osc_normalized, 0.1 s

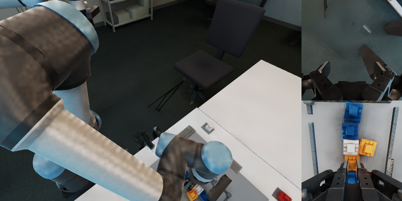R 402 -560 44, 0 0 -100, -100 -9 0, 15. L 327 250 307, -2 1 -100, -68 -73 1, 85. Camera 185 -579 712, 35 54 -77, 84 -55 0

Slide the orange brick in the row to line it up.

[0.038, 0.003, 0.000, 0.000, 0.000, 0.000, 0.89, 0.000, 0.000, 0.000, 0.000, 0.000, 0.000, -1.00]
